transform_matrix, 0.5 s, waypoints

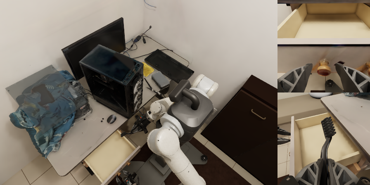R 227 161 62, 25 78 -57, 92 -37 -9, 11. L 128 411 -61, 84 -7 -54, -8 -100 0, 42. Camera -70 463 1194, 35 -43 -83, -77 -64 1
right matrix: 0.284 0.925 0.253 0.227 0.504 -0.369 0.781 0.161 0.815 -0.094 -0.571 0.062; gripper: 0.011
left matrix: 0.538 -0.083 0.839 0.128 -0.046 -0.997 -0.070 0.411 0.841 -0.001 -0.540 -0.061; gripper: 0.042

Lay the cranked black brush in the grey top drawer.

right matrix: 0.216 0.937 0.274 0.260 0.608 -0.349 0.713 0.306 0.764 0.013 -0.645 0.029; gripper: 0.000
left matrix: 0.538 -0.082 0.839 0.128 -0.045 -0.997 -0.069 0.411 0.842 0.000 -0.539 -0.061
